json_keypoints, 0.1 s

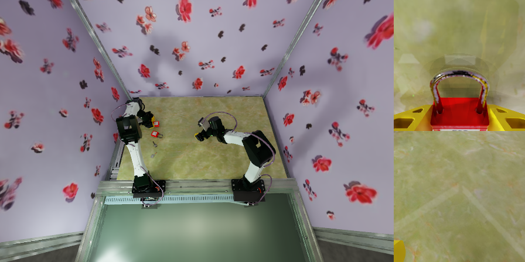R 360 -21 86, 47 65 -60, 80 -60 -1, 92. L 457 337 24, 1 -37 -93, 100 5 -1, 38. Camera -153 10 973, 49 0 -87, -2 -100 0
{"right": {"points": [302.7, -98.5, 158.0, 314.5, 12.6, 86.7, 404.7, -54.6, 85.7]}, "left": {"points": [456.3, 381.2, 136.1, 486.4, 338.6, 24.1, 428.3, 335.5, 24.8]}}

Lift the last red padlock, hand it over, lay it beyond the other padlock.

{"right": {"points": [302.4, -97.6, 157.5, 314.1, 13.6, 86.0, 405.1, -54.2, 85.4]}, "left": {"points": [456.4, 381.2, 135.9, 480.7, 338.3, 24.0, 434.4, 335.9, 24.5]}}
